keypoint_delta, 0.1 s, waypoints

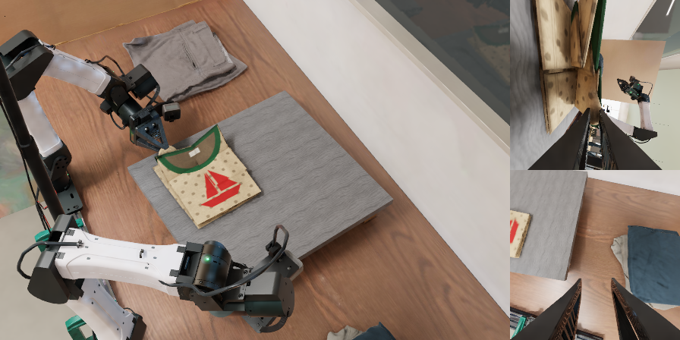R 30 970 463, 40 83 39, 68 1 -73, 39. L -215 1076 900, 67 19 -71, 16 -98 -10, 12. Camera 1221, 0 79 61, 100 0 0

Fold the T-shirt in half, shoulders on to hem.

R500499500497501503503500497 L501500500497513502501490500
